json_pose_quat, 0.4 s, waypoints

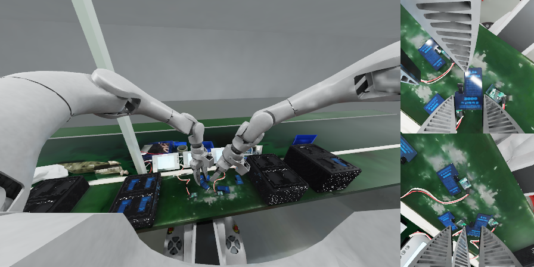R 202 -57 135, 20 34 -92, -86 51 0, 50. L 218 12 80, -10 -11 -99, -72 69 0, 48. Base. Camera -240 25 654, 88 -1 -48, -1 -100 0
{"right": {"position": [0.202, -0.057, 0.135], "rotation": [0.175, -0.487, 0.850, 0.099], "gripper": 0.050}, "left": {"position": [0.218, 0.012, 0.080], "rotation": [0.067, 0.390, -0.918, 0.031], "gripper": 0.048}, "base": [0.000, 0.000, 0.000]}

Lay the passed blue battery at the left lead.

{"right": {"position": [0.212, -0.084, 0.151], "rotation": [0.174, -0.454, 0.869, 0.090], "gripper": 0.051}, "left": {"position": [0.218, 0.014, 0.078], "rotation": [0.012, 0.171, -0.985, 0.006], "gripper": 0.043}}
